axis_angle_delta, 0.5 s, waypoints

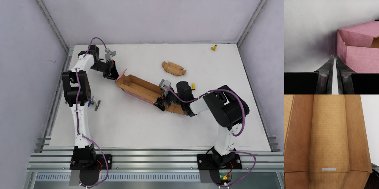R 339 -31 21, 44 81 -38, 88 -47 1, 78. L 462 192 45, 10 -77 -63, -33 -62 71, 3. Camera -167 21 946, 50 4 -87, 0 -100 -4

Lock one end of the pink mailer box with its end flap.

right position: 0.0 0.0 0.0; gripper: 7.1
left position: -0.2 -0.3 0.0; rotation: 0.83 0.40 -0.40 1.0; gripper: 0.5
